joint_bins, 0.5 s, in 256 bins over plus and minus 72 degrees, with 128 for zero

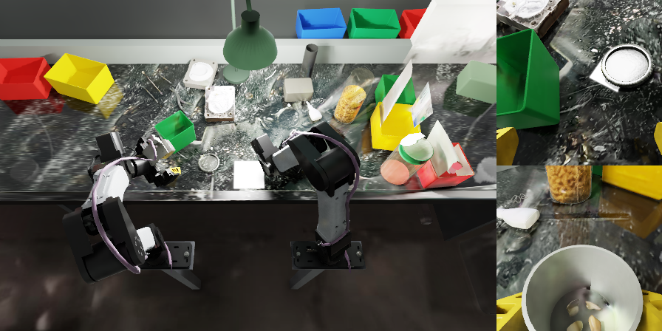R joints 32 112 44 0 68 67, 351 -214 34, 61 -72 -34, -77 -64 0, 58. L joints 22 68 31 -22 46 68, 276 232 102, 60 -54 -59, -77 -59 -24, 94. Camera -181 -16 890, 48 0 -88, 0 -100 0

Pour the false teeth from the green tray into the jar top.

128 128 128 128 128 128 46 141 167 142 141 150 129 255
